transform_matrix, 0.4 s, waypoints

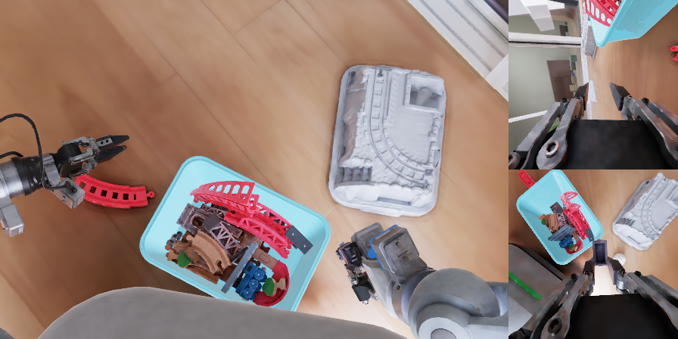R 220 -143 274, 24 22 -95, 64 -77 -2, 23. L 375 296 183, 56 -75 -36, -23 28 -93, 40. Camera 107 4 1203, 25 4 -97, 17 -99 0
right matrix: 0.730 0.641 0.238 0.220 0.603 -0.767 0.219 -0.143 0.323 -0.017 -0.946 0.274; gripper: 0.023
left matrix: -0.797 -0.228 0.559 0.375 -0.604 0.283 -0.745 0.296 0.012 -0.932 -0.363 0.183; gripper: 0.040

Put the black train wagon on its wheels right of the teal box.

right matrix: 0.784 0.498 0.371 0.210 0.448 -0.867 0.217 -0.161 0.430 -0.004 -0.903 0.143; gripper: 0.000
left matrix: -0.947 0.034 0.319 0.411 -0.281 0.388 -0.877 0.244 -0.154 -0.921 -0.358 0.200; gripper: 0.034
